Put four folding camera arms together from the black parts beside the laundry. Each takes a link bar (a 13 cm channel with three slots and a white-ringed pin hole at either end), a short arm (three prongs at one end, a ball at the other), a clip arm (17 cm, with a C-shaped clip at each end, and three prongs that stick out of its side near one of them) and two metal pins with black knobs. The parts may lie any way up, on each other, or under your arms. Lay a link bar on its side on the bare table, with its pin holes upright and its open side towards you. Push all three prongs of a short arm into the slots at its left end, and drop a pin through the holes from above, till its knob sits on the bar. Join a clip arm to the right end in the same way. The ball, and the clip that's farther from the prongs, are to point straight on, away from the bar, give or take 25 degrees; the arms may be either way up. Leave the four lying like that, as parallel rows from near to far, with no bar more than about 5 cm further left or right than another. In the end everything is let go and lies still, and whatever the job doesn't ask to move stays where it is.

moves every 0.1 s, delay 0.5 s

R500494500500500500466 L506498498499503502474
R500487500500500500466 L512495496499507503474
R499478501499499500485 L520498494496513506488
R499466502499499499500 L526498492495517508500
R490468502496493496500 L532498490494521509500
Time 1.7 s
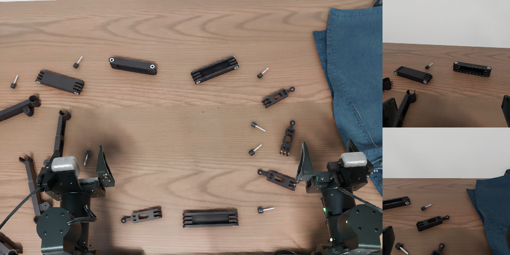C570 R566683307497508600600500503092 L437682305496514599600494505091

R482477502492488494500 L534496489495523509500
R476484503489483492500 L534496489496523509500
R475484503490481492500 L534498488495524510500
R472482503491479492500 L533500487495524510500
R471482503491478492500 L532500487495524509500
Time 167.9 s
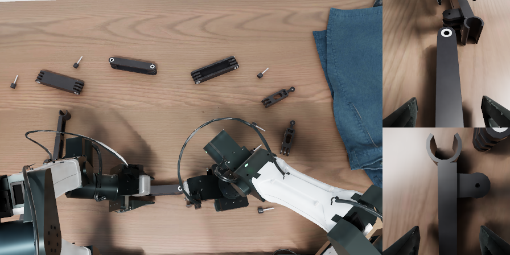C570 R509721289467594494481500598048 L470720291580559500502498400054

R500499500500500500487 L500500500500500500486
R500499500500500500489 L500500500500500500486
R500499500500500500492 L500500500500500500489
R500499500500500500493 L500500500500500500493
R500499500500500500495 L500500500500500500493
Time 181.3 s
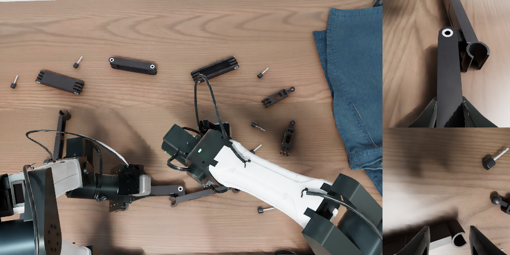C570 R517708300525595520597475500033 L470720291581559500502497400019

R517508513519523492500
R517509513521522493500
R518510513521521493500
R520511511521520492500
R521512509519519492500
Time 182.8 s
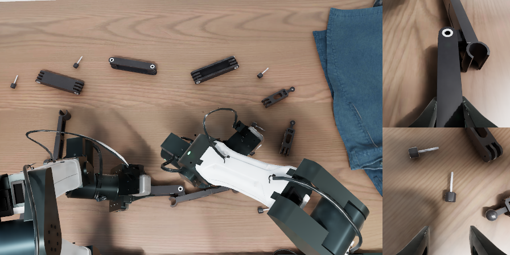C570 R525713308549579538567494426033 L470720291581559500502497400019

R512506502503501492500
R512506502503500492500
R510504502502500493500
R506501503502500496500
R503500502
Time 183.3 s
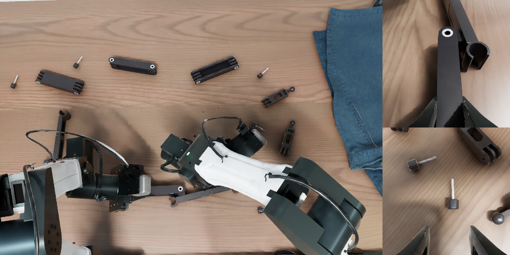C570 R525714309551575541561501421033 L470720291581559500502497400019

hold
hold
hold
hold
R505504500499500499500
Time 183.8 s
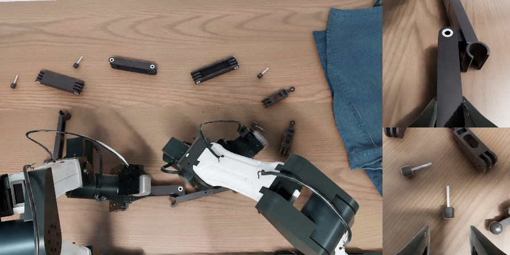C570 R528715310556571542561499420033 L470720291581559500502497400019

R509508500498500498500
R509510502498499498500
R508511505498498499500
R506510505498498499500
R506508504498498498500
R505507503498498498500
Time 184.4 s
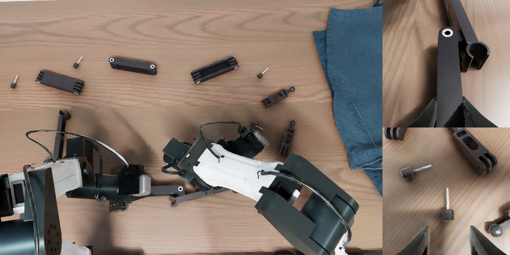C570 R529716310557570543560500420033 L470720291581559500502497400019

R504506504
R502506505499498499500
R502507505500498500500
R502505504
R502503502
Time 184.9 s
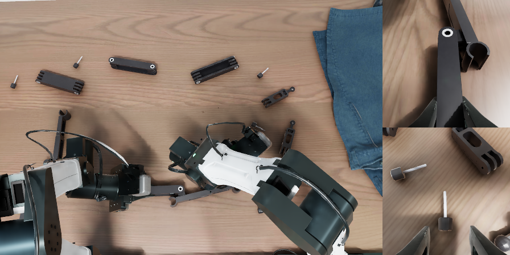C570 R531720311557571543561499420033 L470720291581559500502497400019

R502501502
hold
hold
hold
hold
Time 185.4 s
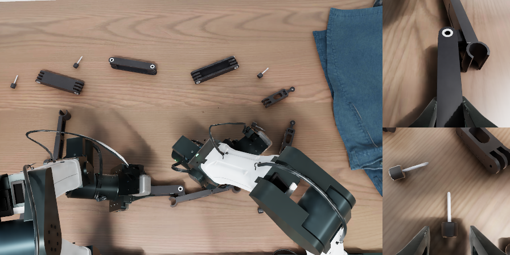C570 R532723312556571544561500421033 L470720291581559500502497400019

hold
hold
R500501500
R501503501
R501503501
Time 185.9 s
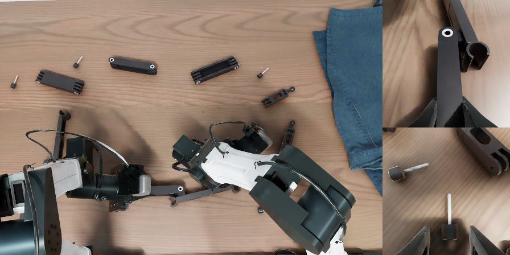C570 R532723313556571544562500421033 L470720291581559500502497400019

R501502500
R500501500500500500495
R500501500500500500495
R500501500500500500494
R500501500500500500494
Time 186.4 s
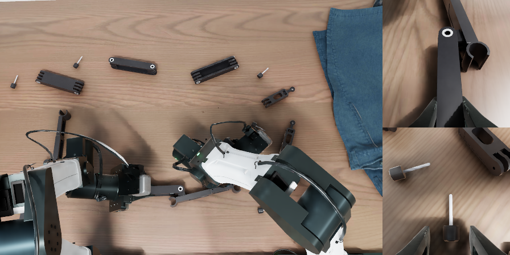C570 R532724313556571544562500422033 L470720291581559500502497400019

R500500500500500500494
R500500500500500500494
R500500500500500500494
R500500499500500500494
R500500500500500500494
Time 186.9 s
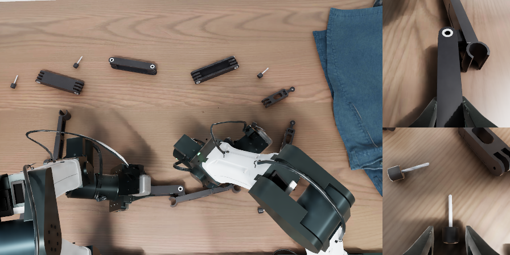C570 R532724313556571544562499422025 L470720291581559500502497400019

R500500500500500500495
R500500500500500500495
R500500500500500500495
R498492501501500501495
R496485503502500502507
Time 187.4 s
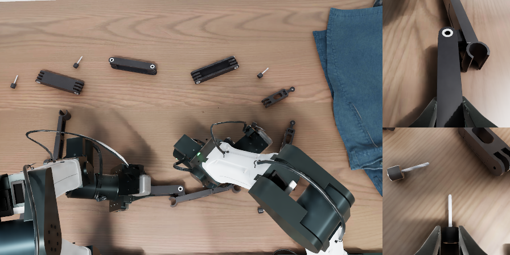C570 R532724313556571544562499422014 L470720291581559500502497400019

R493476505503500504500
R490466508505500506500
R482454511504501512500
R475447511502502516500
R472453504495503520500
